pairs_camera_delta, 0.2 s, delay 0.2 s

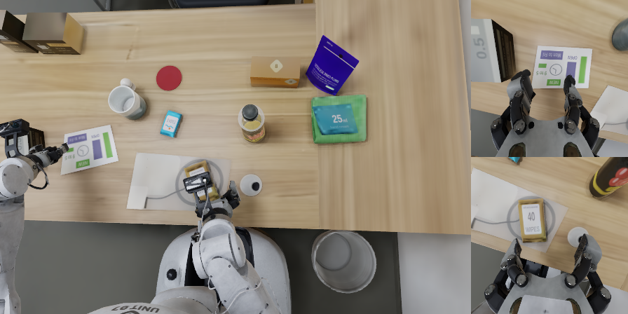R -55 99 840, -9 -47 88, 95 -31 -7, 110. L -560 -22 901, -4 -36 93, 97 -25 -6, 60. Camera 936, -10 -15 -98

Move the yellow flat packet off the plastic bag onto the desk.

R: position x=-47 y=+6 z=+23 rotation rx=-7.5 ry=+1.3 rz=-2.2 grip=-1 | L: position x=+52 y=-14 z=+13 rotation rx=-1.2 ry=+0.5 rz=-0.3 grip=+1
